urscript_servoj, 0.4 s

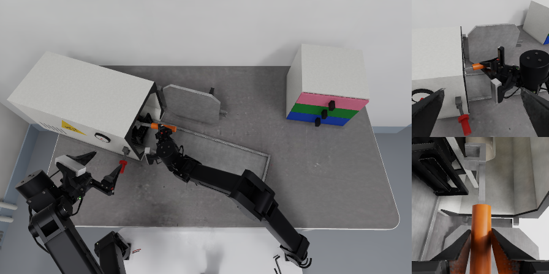R joints 57 132 94 23 31 -77, 426 179 138, 88 41 -26, 27 3 96, 22. L joints 39 46 62 -60 57 39, 233 292 309, 81 -42 -41, -45 -89 2, 87. Camera -3 3 982, 42 0 -91, 0 -100 0
servoj([0.9985, 2.2954, 1.6332, 0.4059, 0.5498, -1.3506]) # right
rq_move(190) # right
servoj([0.6847, 0.8011, 1.0774, -1.0488, 0.9951, 0.6787]) # left
rq_move(2) # left

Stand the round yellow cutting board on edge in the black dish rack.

servoj([0.9920, 2.2492, 1.5489, 0.4463, 0.5359, -1.3480]) # right
rq_move(255) # right
rq_move(0) # left
